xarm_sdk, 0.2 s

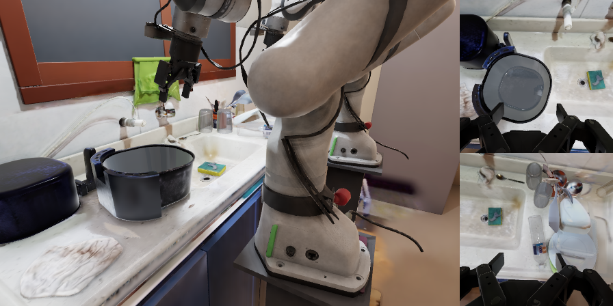R 355 -356 317, 27 -8 -96, 8 -99 11, 88. L 376 212 273, 34 4 -94, 3 -100 -3, 88. Camera -123 747 384, 48 -80 -35, -86 -51 -1
right.set_servo_cartesian([354.8, -356.2, 317.3, 173.5, -15.3, 6.4])
right.set_gripper_position(844)
left.set_servo_cartesian([376.4, 212.2, 273.3, -178.2, -20.2, 1.0])
left.set_gripper_position(850)

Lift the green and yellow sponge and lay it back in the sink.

right.set_servo_cartesian([361.3, -357.3, 300.4, 170.3, -12.4, 8.2])
right.set_gripper_position(850)
left.set_servo_cartesian([391.0, 168.2, 252.2, -179.8, -18.7, 3.1])
